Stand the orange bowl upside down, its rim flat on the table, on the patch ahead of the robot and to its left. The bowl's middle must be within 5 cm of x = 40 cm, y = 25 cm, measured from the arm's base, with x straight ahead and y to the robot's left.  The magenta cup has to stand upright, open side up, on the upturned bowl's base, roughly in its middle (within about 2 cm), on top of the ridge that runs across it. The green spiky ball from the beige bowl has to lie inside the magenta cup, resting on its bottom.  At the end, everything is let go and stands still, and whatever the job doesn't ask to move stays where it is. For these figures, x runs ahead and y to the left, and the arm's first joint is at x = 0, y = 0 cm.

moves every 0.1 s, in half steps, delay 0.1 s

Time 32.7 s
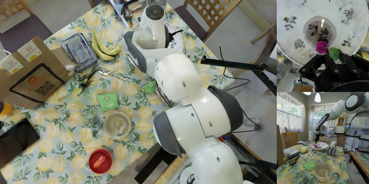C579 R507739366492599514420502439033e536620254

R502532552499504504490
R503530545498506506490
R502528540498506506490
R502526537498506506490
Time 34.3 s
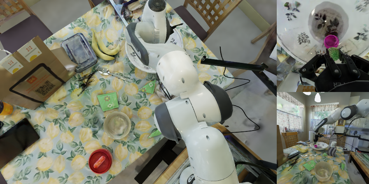C579 R509746378490598514419500442032e538636261

R503504502
hold
hold
hold
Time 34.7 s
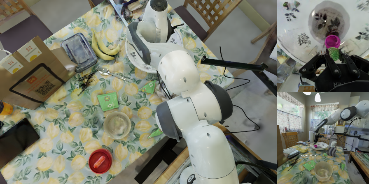C579 R509747379489598514418499442032e539637262

hold
hold
hold
hold
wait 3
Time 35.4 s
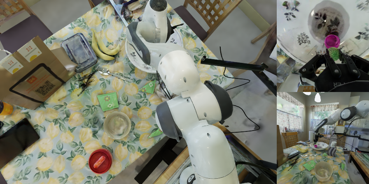C579 R509747379489598514418499442032e539637262

R504518488
R506538476
R506550476
R502554484
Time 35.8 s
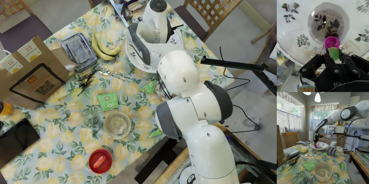C579 R510750376490599512418499442032e539637262

R501540496504500501540
R499524502506500502540
R498510506506500502540
R497504508506500502540
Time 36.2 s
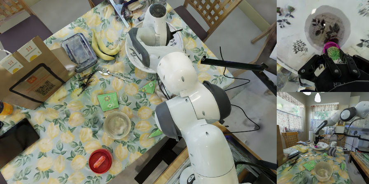C579 R510754375490599512418499442049e539639262

R498502506506500502533
R498502506506500502524
R499502504504500501516
R500502500502500501507
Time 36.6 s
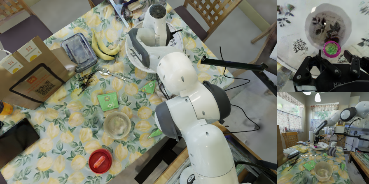C579 R510755376490598514418500443082e539639262

hold
hold
hold
hold
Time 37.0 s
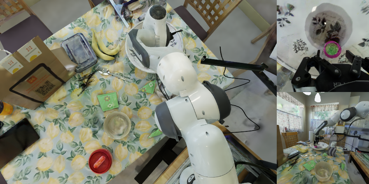C579 R510755376490598514418500443082e539639262

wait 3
R498514499
R498530499
R500540500
R500544503
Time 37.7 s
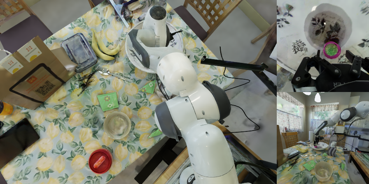C579 R510757375490599514418499443082e539639262

R499536507503500500485
R500524510503500500485
R499514512502500501487
R497508513
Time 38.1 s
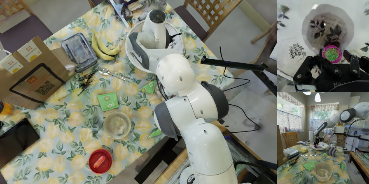C579 R510760374490599514418500443068e539641263

R497506513
R497506513
R499506512
R498508509
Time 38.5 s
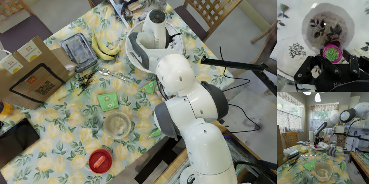C579 R510760375490598514418500443066e539642263

R501506506
R500504503
hold
R500498497500500500460
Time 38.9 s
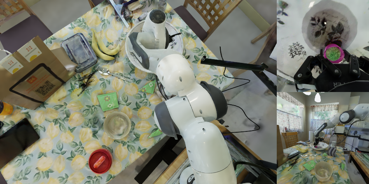C579 R510761376490598515418500443066e539644263

R498496496498498499460
R499496494498498499460
R501496496498500499460
R501498496498500499460
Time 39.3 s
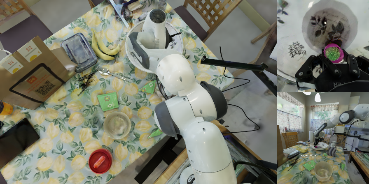C579 R510761376489598515418500442058e539644263

R501498496498500499460
R501498496
R501498496
R501498496
R501498496
R498456486
R493416477
R487382457
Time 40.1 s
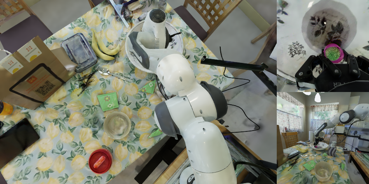C579 R509760376489598515418500442058e539642263

R485362438498498499490
R483382414497496498490
R484412397498496496490
R484442389498494496490
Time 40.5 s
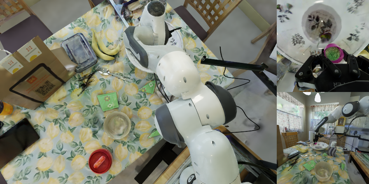C579 R503741370487598514420498441058e537626257

R484466387499492494490
R483480391504492495490
R482486395505490496490
R480486396505490496490
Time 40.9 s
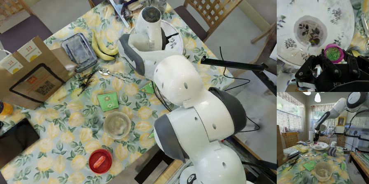C579 R499737357487599512422497438058e536615251

R478484397505490496490
R477480402507490498490
R476478403507490498490
R476478403507490498490
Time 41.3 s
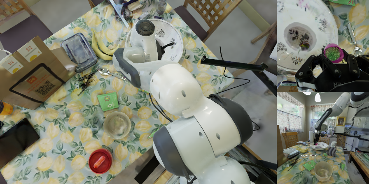C579 R493737343487599510425497434058e534607245

R478478404507490498490
R475478405508492499490
R475478405507492501490
R475480408507492501490
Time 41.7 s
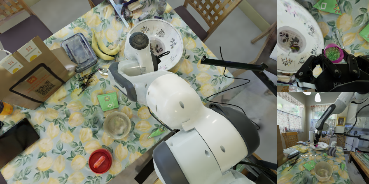C579 R487735327487599509430498429058e534600238

R475480408507494501490
R477480409508494499490
R476480410508494499490
R476482410507494501490
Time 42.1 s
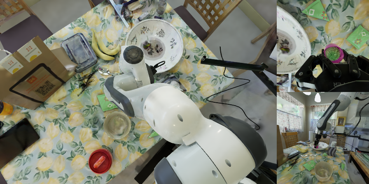C579 R482735314487599509434498425058e533595231

R474482409507494501490
R476482413507496501490
R477482412507496501490
R476482410507494501490
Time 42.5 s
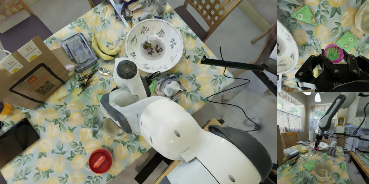C579 R478734301487599508437498422058e533592226

R476484413509494502490
R476484413509494502490
R476486413508496503490
R476486413508496503490
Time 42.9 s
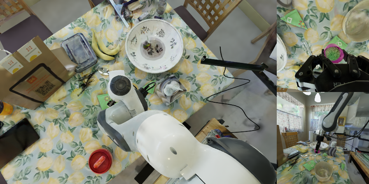C579 R473734286487599507442498419058e533588220

R476486413508496503490
R476486413508496503490
R475486415508496503490
R476488413506494505490
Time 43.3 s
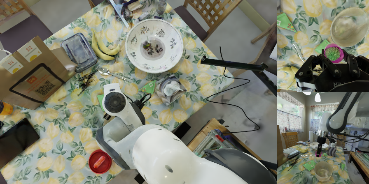C579 R468734272487599507445498416058e532586214

R476488413506494505490
R475490415506496505490
R475490415506496505490
R473490414506496505490
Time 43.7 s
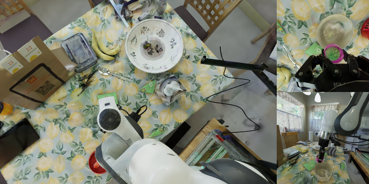C579 R465735258487599506449499414058e532585210

R475490415506496505490
R473490414506496505490
R475490415507494508490
R475490418507494508490
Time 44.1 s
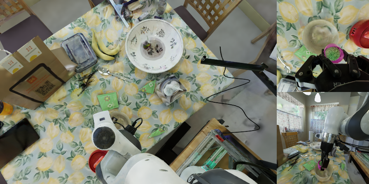C579 R461736243487599506453499412058e531584205

R474492419505496506490
R472492418505496506490
R471494420505496506490
R470500418505498506490
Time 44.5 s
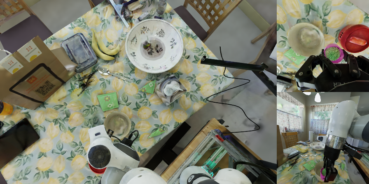C579 R457737229487599506457500410058e529583200

R470506421504498508490
R469510428504500508490
R474512449502500507490
R477516462504502505490
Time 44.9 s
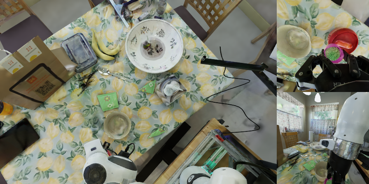C579 R455738218486599506459500409058e528584196

R476518472504504505490
R474518478504504505490
R472516478502504507490
R471514485504502508490
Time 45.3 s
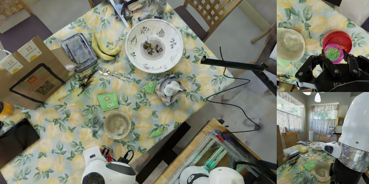C579 R454740212487599506459500409058e525585194

R470512490504502508490
R472512491502502507490
R472510491502504507490
R472510491502504507490
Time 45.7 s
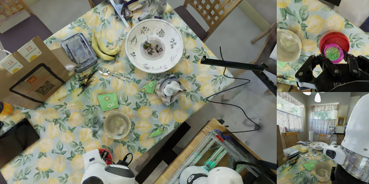C579 R453742209487599506459500409058e523586192

R472508491502504507490
R475506496502502507490
R477504500502502507490
R478502506502502507490
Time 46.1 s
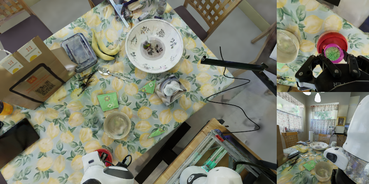C579 R452743207487599506459500409058e522586192

R478500506502502507490
R478500506502502507490
R479500504502502507490
R484500505504502505490
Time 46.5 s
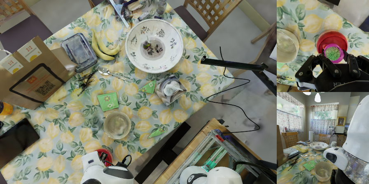C579 R451743207485599507459500409058e521587191

R489502501
R494502501
hold
hold
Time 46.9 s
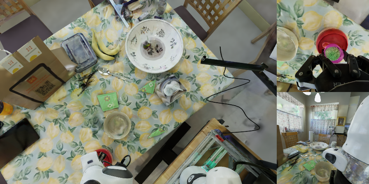C579 R449743208484598508458500409058e520587191

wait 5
R501502496
R498506493
R498512493
R499516494
R498516496500500500517
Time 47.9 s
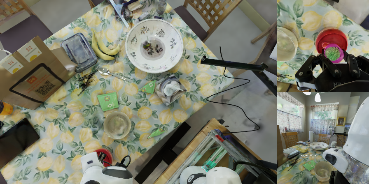C579 R449743207484598508458501409058e520588191

R498512499500502500517
R497508498497502500517
R496504499497500500511
R498504499
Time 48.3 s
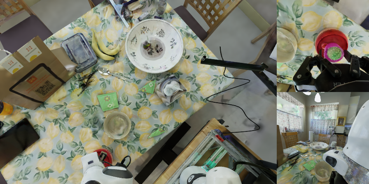C579 R449745207484598508458501409073e519589190

R497504500
hold
hold
hold
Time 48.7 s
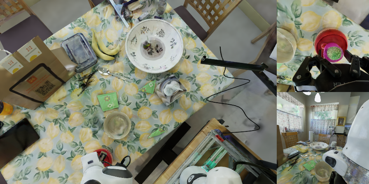C579 R449745207484598507458500409074e519589191

hold
hold
hold
R502460501502500501513
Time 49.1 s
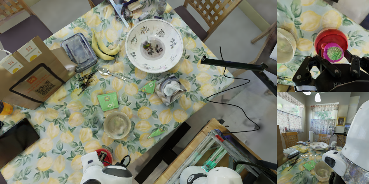C579 R449745207484598507458499409074e519589192

R502424501502500501513
R503398500501500498512
R511384496
R518382493
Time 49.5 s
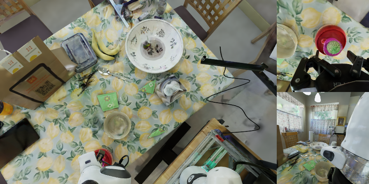C579 R447739208482598507458499409088e523586191

R523386493
R529420492
R532450492
R532476492
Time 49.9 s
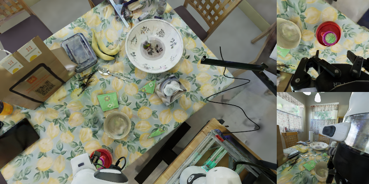C579 R445725208482598507459499409088e535580191

R530492490
R526496492
R523494493
R518492493
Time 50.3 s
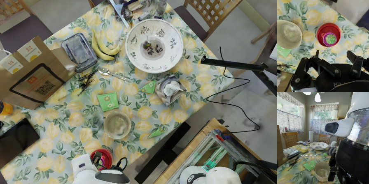C579 R447724208483598507459500409088e537579191

R512490494
R507492498
R503494500
hold
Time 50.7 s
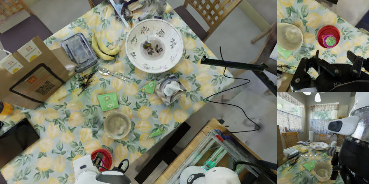C579 R449722207484598507458500409088e540578191

hold
R497504500
R497504500
R497504500
R497504500
R497504500
R497504500
R497504500
R497504500
R497504500
R497502500
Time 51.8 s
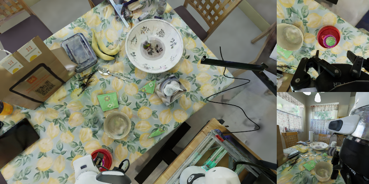C579 R450722207484598507458500409088e540578191

R497502500
R494500501
R494500501
R494500501
R494500501
R496500499
hold
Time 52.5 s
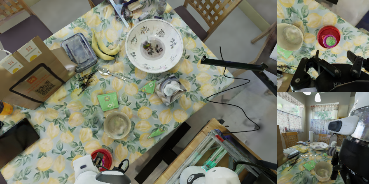C579 R449723207484599507458500409088e540578191

done
